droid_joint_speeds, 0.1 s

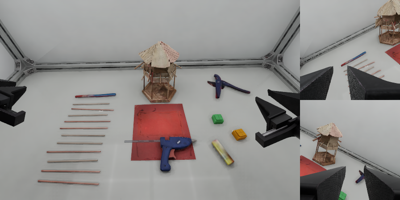R joints 0 25 16 -3 -10 -23, 263 -263 238, 96 18 -22, 25 -90 35, 31. L joints 2 41 38 -25 6 28, 281 289 267, 88 -7 -46, -26 -89 -37, 25. Camera 37 -3 475, 69 0 -72, -1 -100 -1

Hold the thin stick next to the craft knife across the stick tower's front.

[-0.03, 0.67, 0.37, 0.00, -0.34, -0.63, 0.66, 0.10, 1.00, 0.95, -0.60, 0.19, 0.75, 0.72]
